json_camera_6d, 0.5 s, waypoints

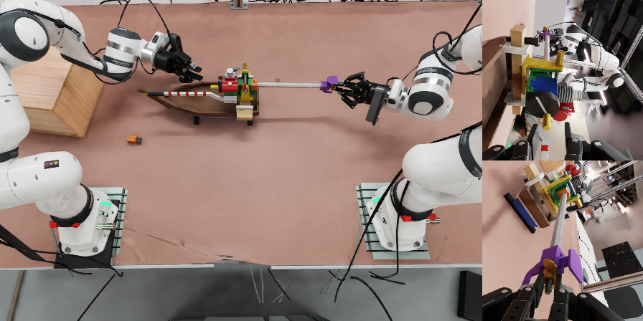R 339 -268 1047, -88 -31 36, 1 -78 -63, 18. L -152 -310 1040, 87 40 -28, -1 -55 -84, 34. Camera 1027, 0 -37 -93
{"right": {"position": [0.339, -0.268, 1.047], "rotation": [-0.478, 0.546, -0.688, 0.014, -0.778, -0.628], "gripper": 0.018}, "left": {"position": [-0.152, -0.310, 1.040], "rotation": [0.490, -0.732, 0.474, -0.011, -0.549, -0.836], "gripper": 0.034}}

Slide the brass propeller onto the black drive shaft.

{"right": {"position": [0.339, -0.269, 1.047], "rotation": [-0.478, 0.546, -0.688, 0.015, -0.778, -0.628], "gripper": 0.000}, "left": {"position": [-0.138, -0.281, 1.033], "rotation": [0.462, -0.756, 0.465, -0.001, -0.524, -0.852], "gripper": 0.034}}
